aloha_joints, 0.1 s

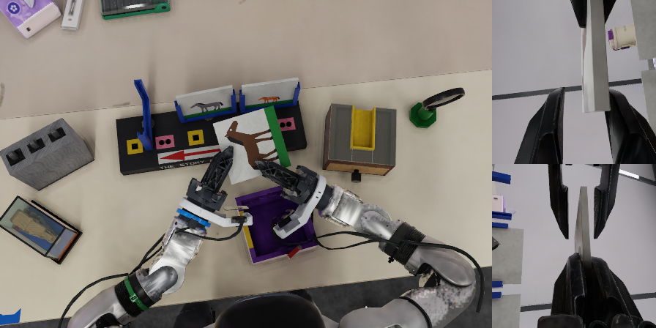R joints -33 -61 50 -13 -49 -8 -34, 291 -29 177, 48 83 26, -32 -11 94, 5. L joints -24 42 -48 -31 73 30 -1, 313 21 194, 81 -54 22, 33 11 -94, 28. Camera 70 17 958, 28 -3 -96, -11 -99 0
[-0.425, 0.732, -0.839, -0.543, 1.276, 0.520, -0.009, 0.34, -0.572, -1.073, 0.866, -0.228, -0.856, -0.140, -0.594, 0.06]

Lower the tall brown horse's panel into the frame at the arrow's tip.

[-0.431, 0.731, -0.836, -0.535, 1.265, 0.517, -0.012, 0.00, -0.573, -1.074, 0.866, -0.226, -0.856, -0.140, -0.596, 0.00]
